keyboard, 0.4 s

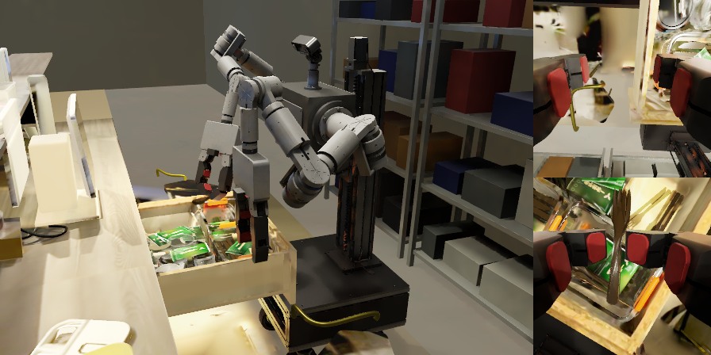R -219 699 1696, -23 92 -32, -75 4 66, 3. L -43 668 1243, 1 100 -1, -33 1 95, 106. Base. Camera 676, 0 34 94, 100 0 0

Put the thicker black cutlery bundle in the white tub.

R> a18 r3 i1 e17 x3
